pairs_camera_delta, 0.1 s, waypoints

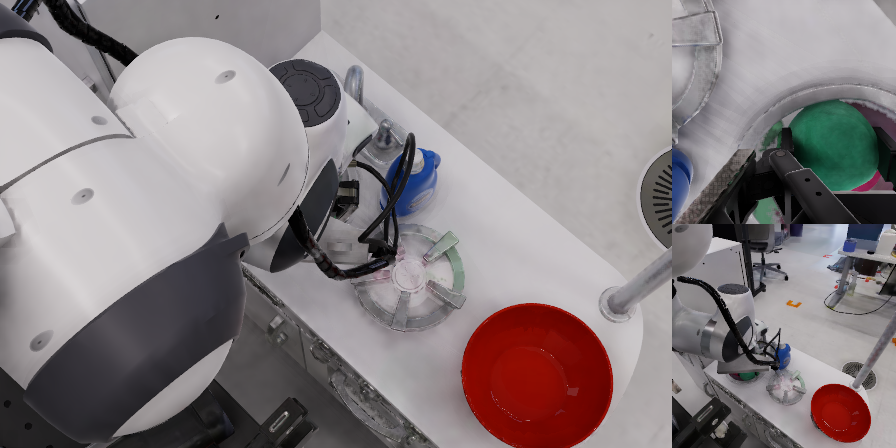R -49 -9 1084, -5 30 95, -100 -4 -4, 56. Camera 1036, 0 -33 -94

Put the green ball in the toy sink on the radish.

position x=+0 y=-4 z=+2 rotation rx=+0.2 ry=-0.7 rz=-1.2 grip=+18
